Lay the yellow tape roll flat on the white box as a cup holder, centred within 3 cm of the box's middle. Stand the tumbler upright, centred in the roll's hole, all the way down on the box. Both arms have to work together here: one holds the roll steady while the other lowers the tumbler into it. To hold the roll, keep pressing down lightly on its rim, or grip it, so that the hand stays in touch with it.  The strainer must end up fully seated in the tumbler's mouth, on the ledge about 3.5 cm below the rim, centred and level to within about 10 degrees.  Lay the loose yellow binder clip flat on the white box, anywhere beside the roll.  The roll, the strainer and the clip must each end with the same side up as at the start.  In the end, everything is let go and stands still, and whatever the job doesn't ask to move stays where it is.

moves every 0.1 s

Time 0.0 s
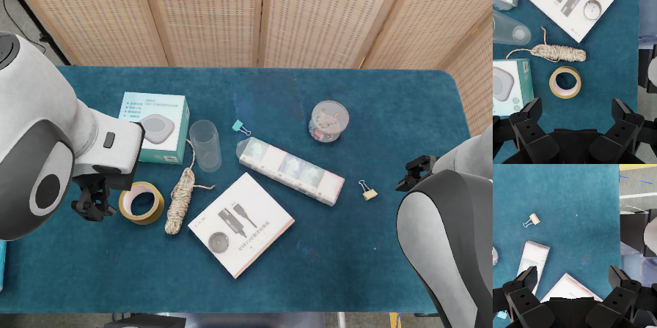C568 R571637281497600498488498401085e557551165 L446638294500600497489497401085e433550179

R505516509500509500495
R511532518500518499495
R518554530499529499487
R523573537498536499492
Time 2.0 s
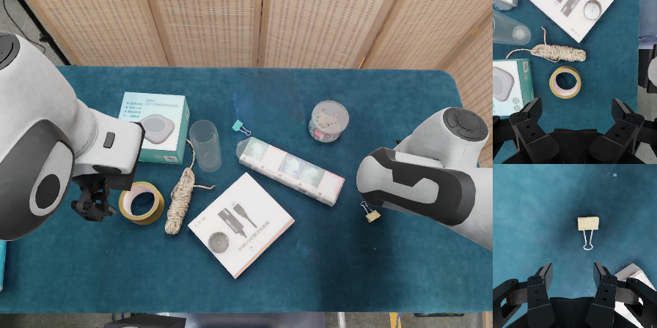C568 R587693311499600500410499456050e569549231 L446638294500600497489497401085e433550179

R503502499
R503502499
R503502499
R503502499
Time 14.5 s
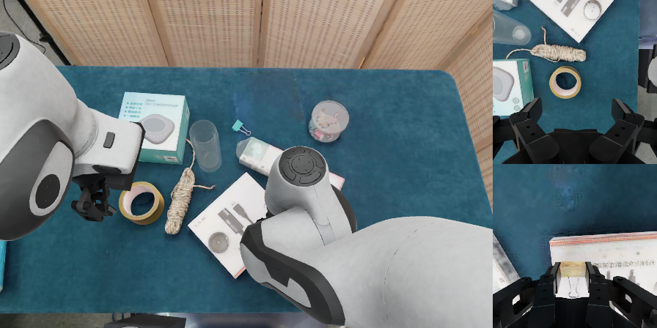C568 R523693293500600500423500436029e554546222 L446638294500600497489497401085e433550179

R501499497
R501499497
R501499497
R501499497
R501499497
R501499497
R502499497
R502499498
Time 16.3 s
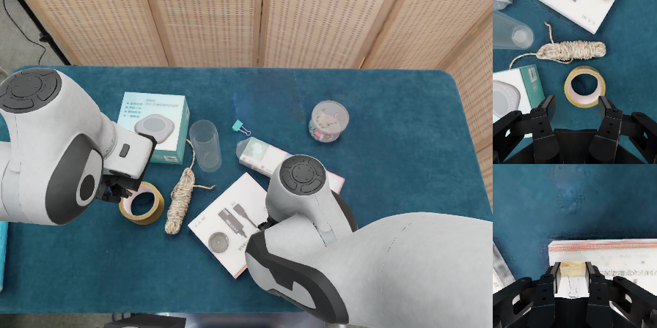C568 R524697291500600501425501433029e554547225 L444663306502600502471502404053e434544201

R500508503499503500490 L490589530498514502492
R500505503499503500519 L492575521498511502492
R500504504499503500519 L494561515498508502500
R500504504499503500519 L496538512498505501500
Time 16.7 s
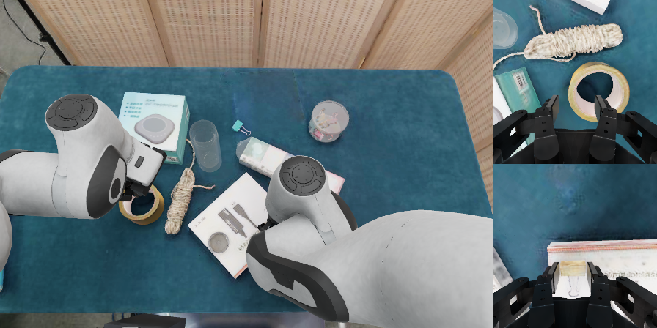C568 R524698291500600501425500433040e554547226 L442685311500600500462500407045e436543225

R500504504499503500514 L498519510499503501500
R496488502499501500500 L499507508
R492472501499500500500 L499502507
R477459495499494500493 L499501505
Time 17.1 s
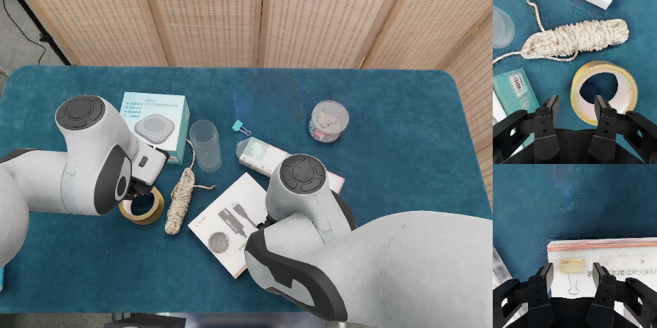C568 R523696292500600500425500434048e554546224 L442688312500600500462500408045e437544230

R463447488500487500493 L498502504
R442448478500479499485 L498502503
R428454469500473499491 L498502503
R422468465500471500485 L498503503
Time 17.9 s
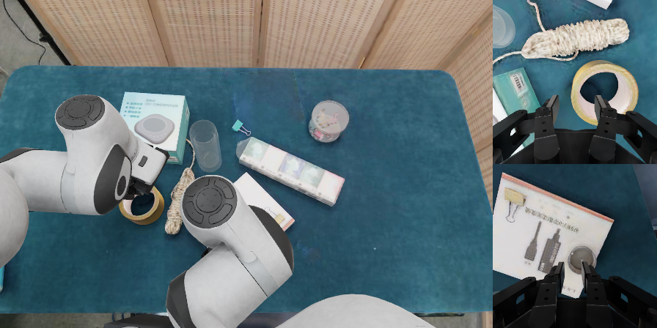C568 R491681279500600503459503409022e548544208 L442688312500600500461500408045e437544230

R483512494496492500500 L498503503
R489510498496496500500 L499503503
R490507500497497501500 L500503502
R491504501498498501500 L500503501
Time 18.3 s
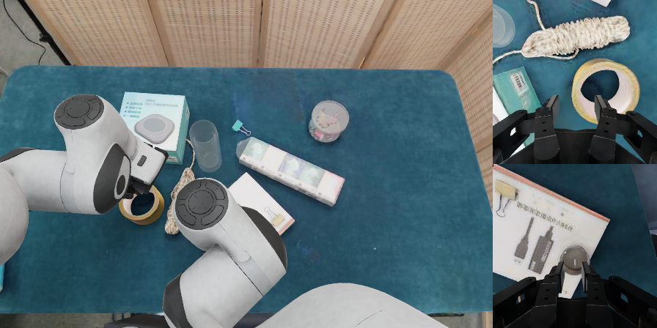C568 R489683277501600501462501407022e548544211 L441688313500600500460500408045e437544231

R492501502 L501502501
R493501502
R493501502
R493501502
R493501502
R493501502
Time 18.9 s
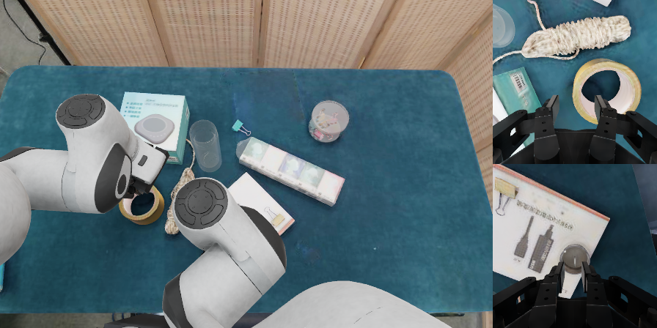C568 R488683277500600501463501407022e548544212 L442688313500600500460500408045e437544231

R494501502
R495501501
R497501500
hold
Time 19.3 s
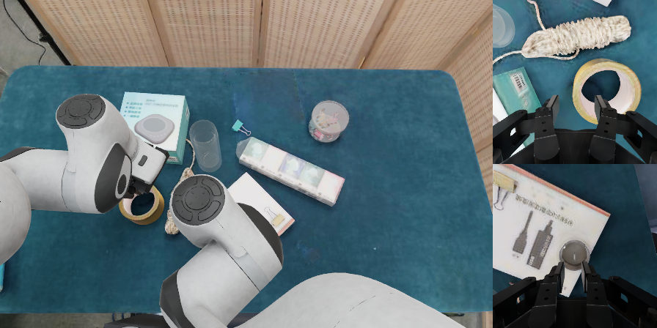C568 R487684278500600500464500407022e547545213 L442688313500600500460500408045e437544231

hold
hold
hold
R501510498 L500514500
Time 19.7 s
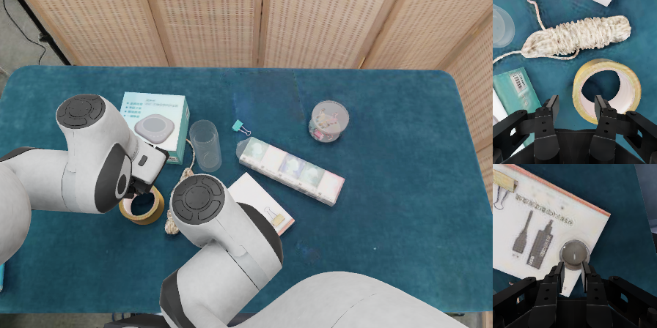C568 R487684278500600500464500407022e547545214 L442689313500600500460500408045e438545232

R502521497 L500528500
R501528497 L500536500
R500531497 L500540498
R500524496 L501531498
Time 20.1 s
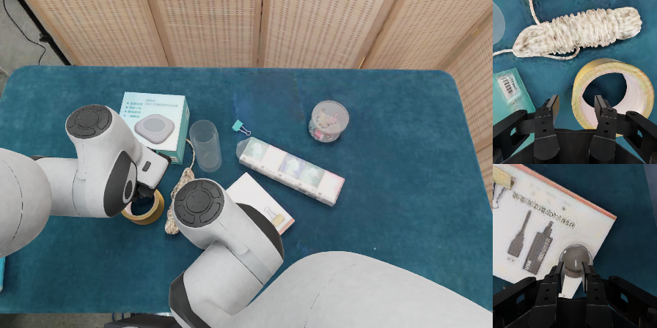C568 R488690278501600500467500406022e546546220 L441697313499600500460500408045e439547240

R499515496500503501500 L502520499
R499506498501503501478 L503508501
R499500499501503500478 L504500502
R499497500502503500478 L504497502
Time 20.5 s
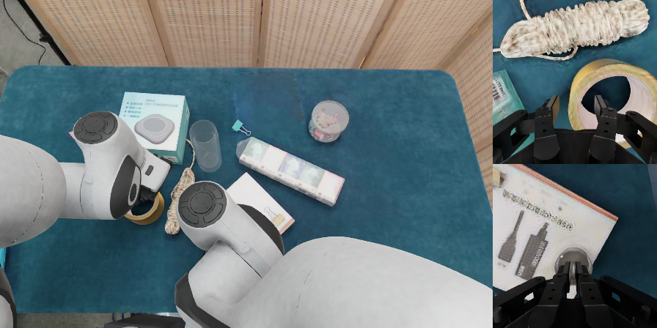C568 R488693277500600499467499406005e546547224 L441702313499600499460499408045e440549245

R499497500502503500493 L504497501
R499497500502503500500 L504497500
R499497500501503500500 L504497500
R499497500501503501500 L504497500
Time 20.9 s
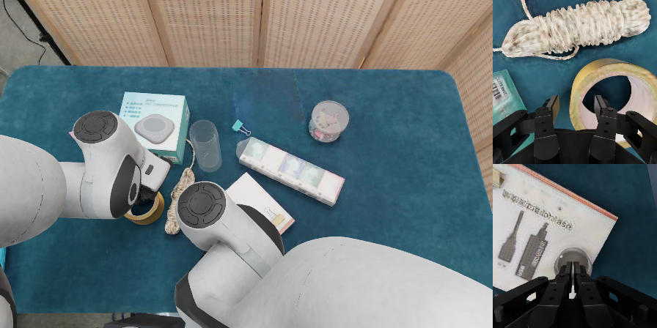C568 R488693277501600499466499406003e546547224 L441702313499600499460499408045e440549245

R499497500 L504497500
R499497500 L504498500
R500497499 L504498499
R500497499 L504498499
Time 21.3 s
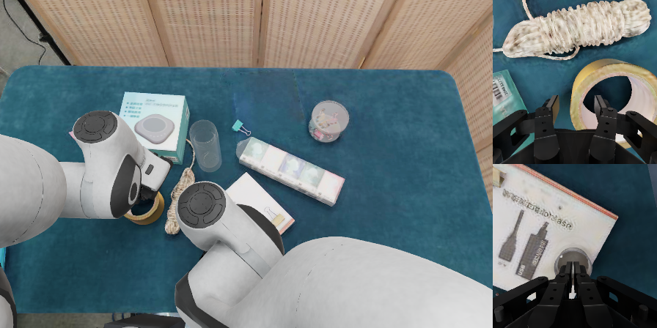C568 R487693278500600499466499406003e546547224 L441701313499600500460499408045e440549245

R500497499 L503498499500500499460
R500498499 L503498499500500499460
R500498499 L503498499500500499460
R500498499 L503498499500500499470
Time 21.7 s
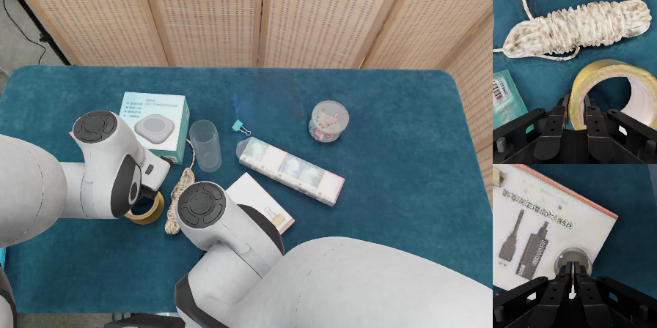C568 R487693278500600499466499406003e546547224 L441701314499600500461499408015e440549245

R500498499 L503498499500500499485
R500498499 L503498499500500499486
R501498499 L503498499500500499486
R501498498 L502498499500500499486
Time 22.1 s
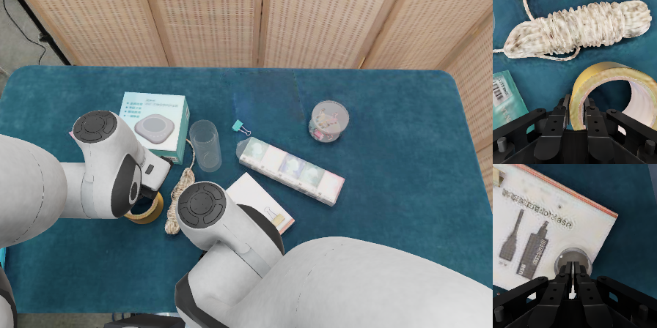C568 R487693278500600499465499406003e546547224 L441701314499600500461499408014e440549245

R501498498 L502498499
R501498498 L502498499
R501498498 L502498499
R501498498 L502498499
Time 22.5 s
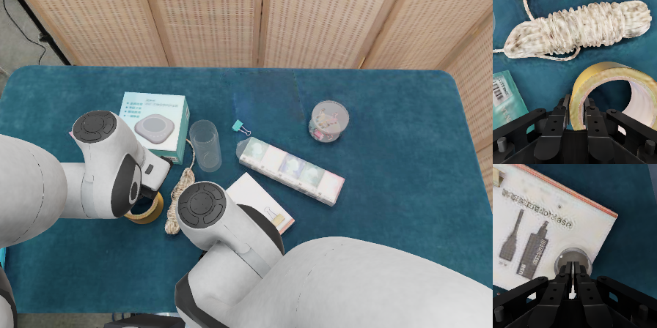C568 R487693278500600499464499407003e546547224 L441701314500600500461500408014e440549245

R501498498 L502498499
R501498498 L502498499
R501480502 L501498499
R500463506501499499497 L499498499
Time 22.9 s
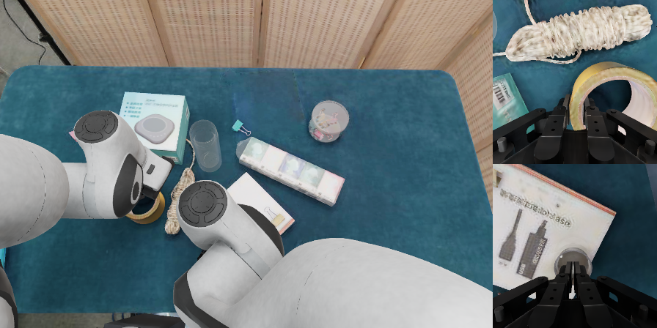C568 R486692278498600499462498407003e546547222 L442701314500600500460500408014e440548244

R500444519501496499497 L498479499
R500430531501493498497 L498459499
R497425547501491498497 L496436499
R496427558500491498497 L493417498
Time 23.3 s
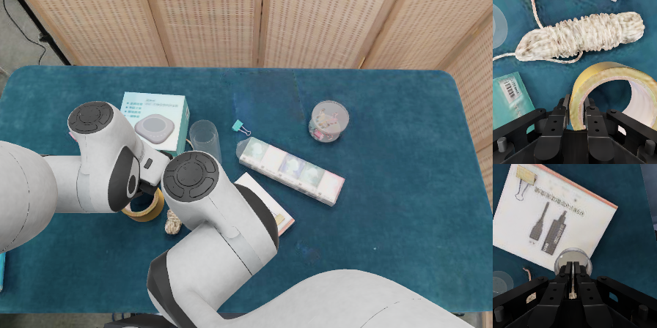C568 R485673286499600502467501406003e548544211 L443694314501600498460499408014e439546238

R495433566499491499497 L480418496
R495439571497490499497 L467427493
R495446575497490499497 L458451491502499503490
R494453579496489498497 L455472491
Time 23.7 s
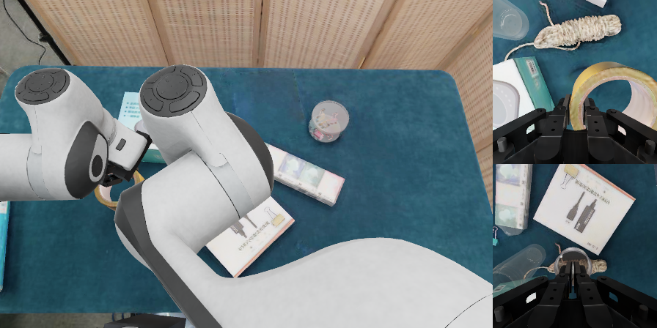C568 R482651303499600504474503404003e549544212 L436674315502600501461501408014e435543220

R492468584496489498497 L467489491
R491481588496488498497 L480498491499501503490
R493500581496489498497 L490500492498502502490
R495514573496491498497 L495500492499502502490
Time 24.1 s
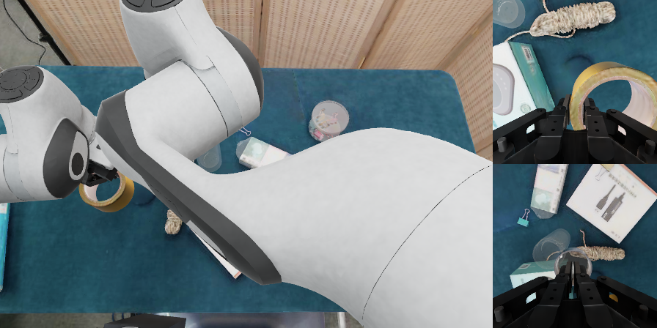C568 R479641323498600503483503402003e548548226 L430672315502600501461502408014e434543217

R499522554496493498497 L495499493499501503490
R501523538496495498497 L495499493
R504517524497496497497 L495499493
R507510516498497496497 L495499493
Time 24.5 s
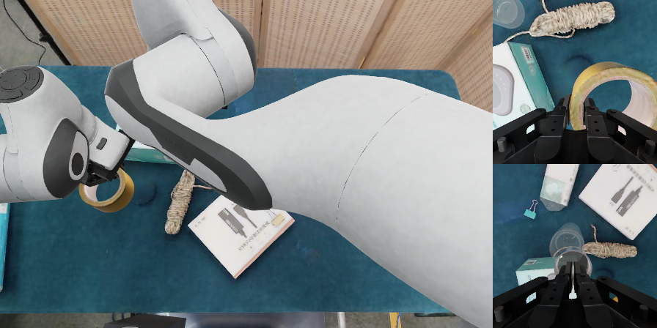C568 R477646332497600500486500401003e547553237 L430672315502600501461502408014e434543217

R509505512499497496497 L495499493
R509504510499497496497 L495499493
R509505510500497496497 L496499494
R509505510499498496497 L498498495
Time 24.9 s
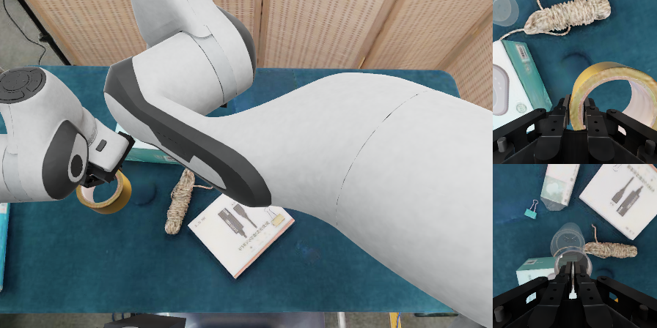C568 R476646332497600500486500401003e547553238 L429673314500600500460500408014e434543217

R509506510499498496497 L500497497
R509506510499498496497 L502497497
R509506510500498496497 L502497498
R509506510500498496497 L502497498
R509506511500498497497 L502497498
R510506511499498497497 L502497498
R510506511499498497497 L502497498
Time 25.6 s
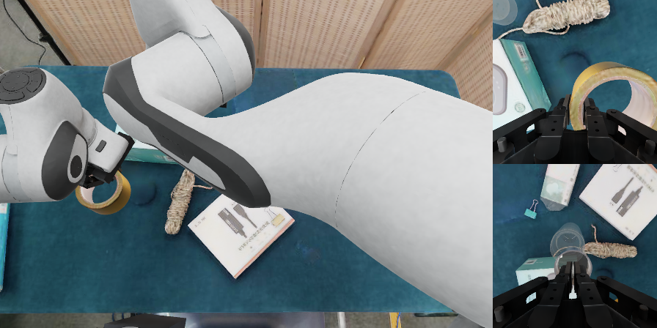C568 R476645332497600500486500401003e547553238 L429673314500600500460500408014e434543217

R510506511499498497497 L502497498
R510506511499498497497 L502497498
R510506511499498497497 L501498498
R508506510500498497497
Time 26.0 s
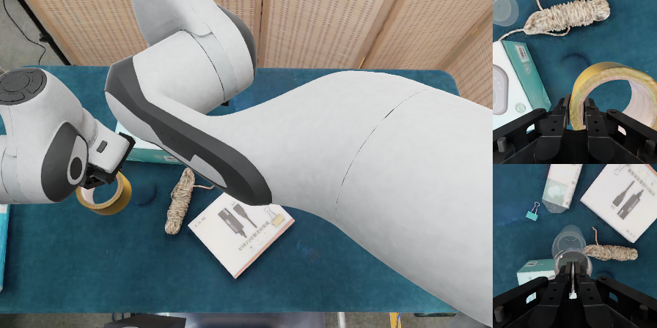C568 R478646333499600500487500401003e547553239 L429672313500600500461500408014e433543216

R505505508
R502504505
R500502502
hold
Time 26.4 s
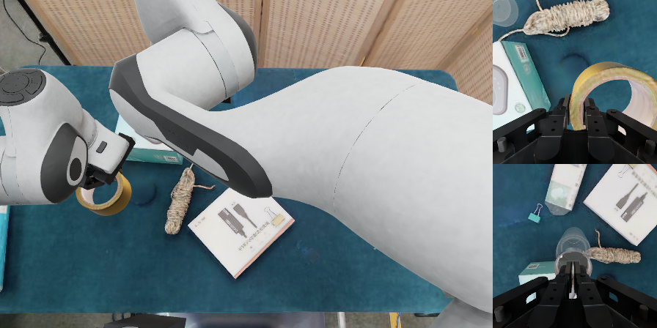C568 R479647335500600500488500401003e547554240 L429672313500600500461500408014e433543215

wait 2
R501505500
R502511500
R502515499
R501517499
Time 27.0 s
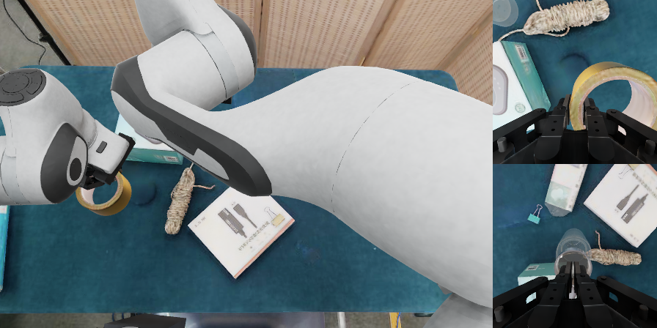C568 R479649335500600499488499401003e547555241 L429672313500600500461500408014e433543215

R501516499
R501515500
R501514500
R501513499
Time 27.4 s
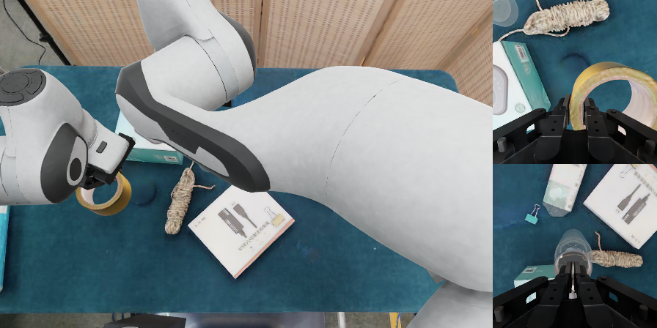C568 R479652335501600498488498401003e547556243 L429672313500600500461500408014e433543215

R501511499
R501510498
R501508499
R501506499
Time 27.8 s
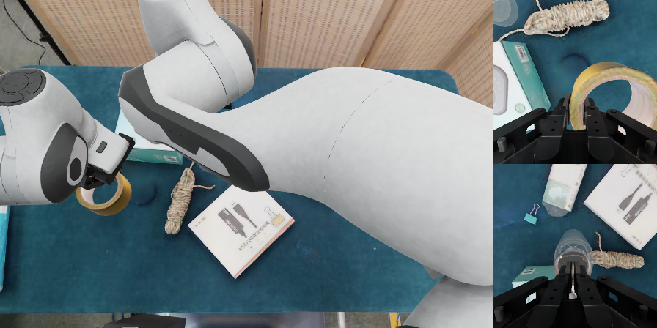C568 R479654335500600498489498401003e547556243 L429672313500600500461500408014e433543215

R501505499
R501504498
R501504498
R502504498
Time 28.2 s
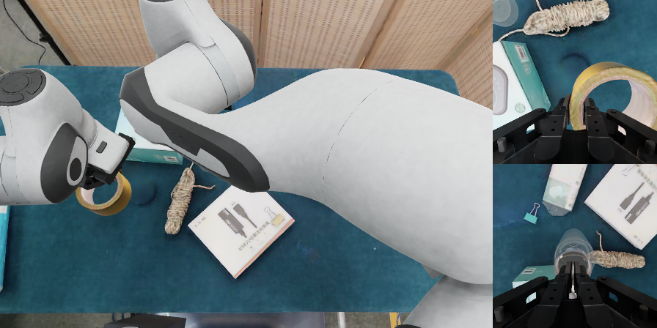C568 R479655335500600499489499401003e547556243 L429672313500600500461500408014e433543215

R502502498
R502501498
R501501498
R501501498
R501501498
R501501498
R501501498
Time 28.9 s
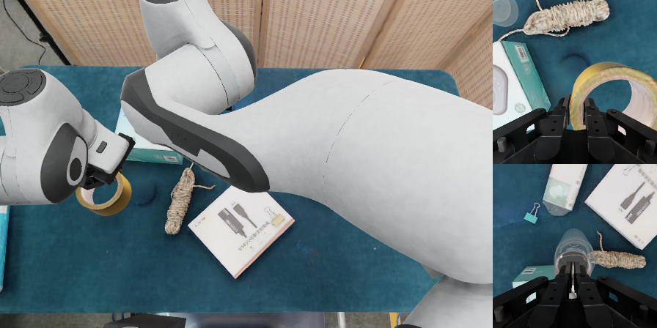C568 R479655335500600499489499401003e547556243 L429672313500600500461500408014e433543215

R502501498
R502500497
R502498498
R502497498
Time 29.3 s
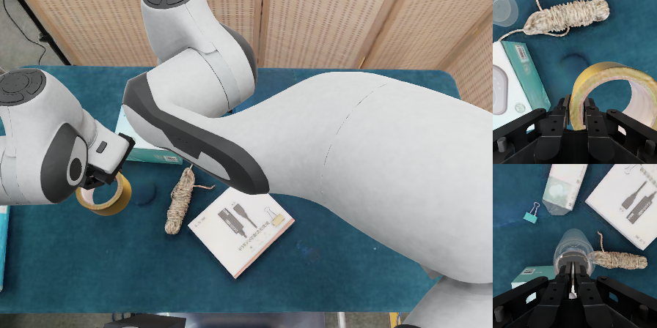C568 R479656335500600500489500401003e547556243 L429672313500600500461500408014e433543215

R502496498
R502496498
R502496498
R502496498
R502496498
R501497498
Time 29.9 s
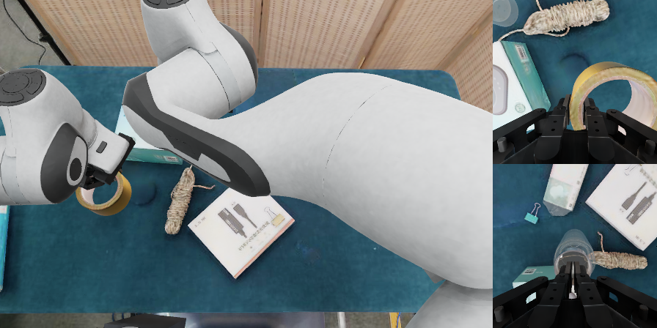C568 R479655335500600500489500401003e547556242 L429672313500600500461500408014e433543215

R500499498
hold
hold
hold
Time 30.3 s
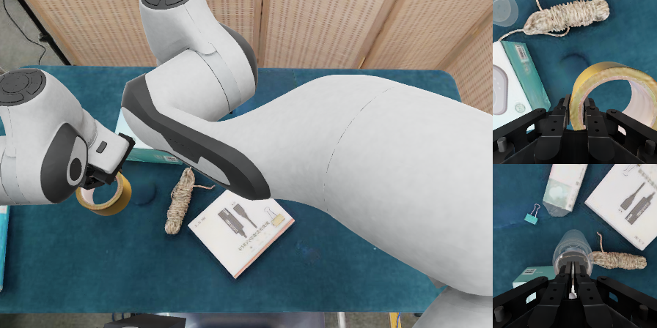C568 R479655334500600501488501401003e547555242 L429672313500600500461500408014e433543215

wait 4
R499503501
R499506501
R499508501
R499511501
R499512502
R498512502
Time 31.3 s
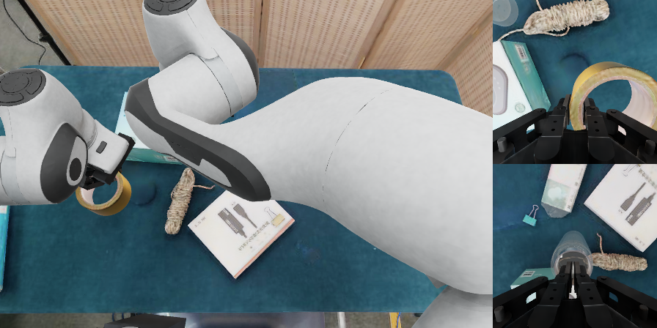C568 R480657334500600500488501401003e547555242 L429672313500600500461500408014e433543215

R498513503
R497514503
R498514503
R498515503
